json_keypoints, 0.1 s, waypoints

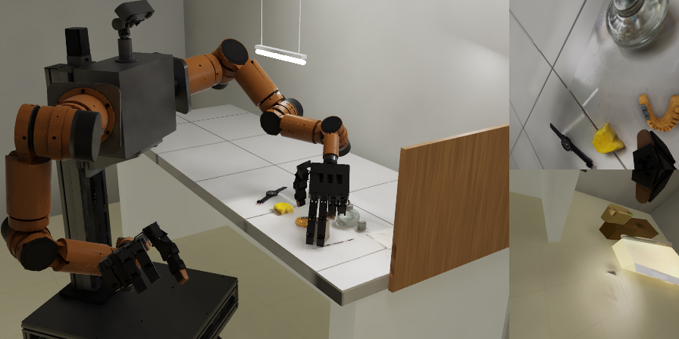R 335 -547 119, 77 0 -64, 1 100 0, 150, tips -94 -46 167, -184 -207 115, -160 -231 111, -37 -90 42, -19 -109 35. L 510 112 52, -36 39 -85, 70 -49 -52, 150, tips -95 48 166, -181 206 116, -157 228 109, -37 91 43, -18 109 36. Camera 949 -1612 854, -33 88 -34, 94 35 0
{"right": {"points": [243.2, -546.8, 195.8, 334.8, -632.3, 118.7, 336.1, -462.3, 119.3], "thumb": [-94.1, -45.6, 167.2], "index": [-184.2, -207.0, 115.2], "middle": [-160.2, -230.6, 111.4], "ring": [-37.5, -90.5, 42.3], "little": [-19.2, -109.1, 34.6]}, "left": {"points": [553.9, 65.3, 153.5, 570.0, 69.9, 7.3, 451.0, 153.2, 96.0], "thumb": [-95.0, 47.7, 166.2], "index": [-181.2, 205.8, 116.3], "middle": [-157.5, 228.0, 108.6], "ring": [-36.9, 90.6, 43.0], "little": [-18.0, 108.9, 35.6]}}

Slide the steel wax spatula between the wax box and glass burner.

{"right": {"index": [-183.6, -206.5, 116.1], "middle": [-160.0, -230.5, 111.6], "ring": [-37.8, -90.7, 41.6], "little": [-19.3, -109.2, 34.3]}, "left": {"points": [552.3, 64.5, 150.5, 568.2, 68.8, 4.4, 450.9, 154.1, 93.0], "thumb": [-95.1, 48.5, 165.8], "index": [-181.0, 205.6, 116.7], "middle": [-157.7, 227.5, 106.5], "ring": [-37.3, 90.8, 42.4], "little": [-18.6, 109.3, 34.6]}}
